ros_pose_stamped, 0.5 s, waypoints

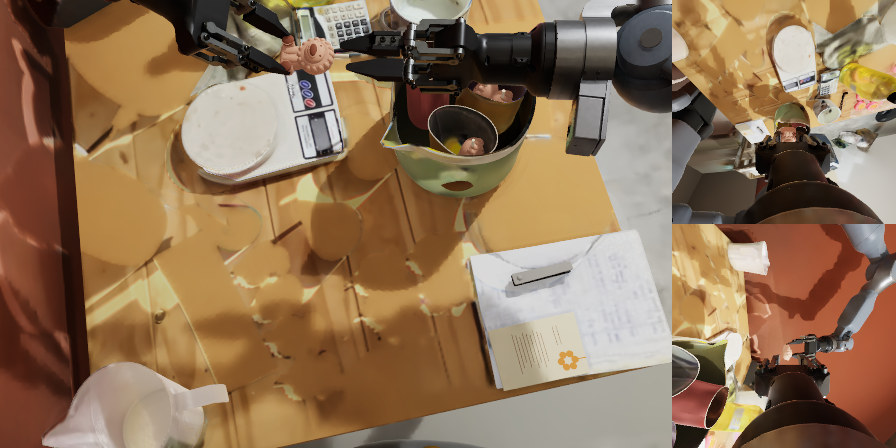R 525 75 269, 6 100 -1, -7 2 100, 42. L 529 149 273, 3 -58 -81, 100 -5 7, 36. Camera 145 1 856, 32 14 -94, 5 -99 -13
right_pose: {position: {x: 0.5251, y: 0.0754, z: 0.2691}, orientation: {x: -0.002, y: 0.712, z: 0.701, w: 0.046}}
right_gripper: {position: 0.0416}
left_pose: {position: {x: 0.5293, y: 0.1485, z: 0.2735}, orientation: {x: 0.698, y: 0.648, z: -0.197, w: 0.232}}
left_gripper: {position: 0.0357}

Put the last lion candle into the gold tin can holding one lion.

right_pose: {position: {x: 0.5278, y: 0.1027, z: 0.2683}, orientation: {x: -0.002, y: 0.716, z: 0.697, w: 0.047}}
right_gripper: {position: 0.0324}
left_pose: {position: {x: 0.5296, y: 0.1484, z: 0.2737}, orientation: {x: 0.699, y: 0.647, z: -0.197, w: 0.233}}
left_gripper: {position: 0.0252}
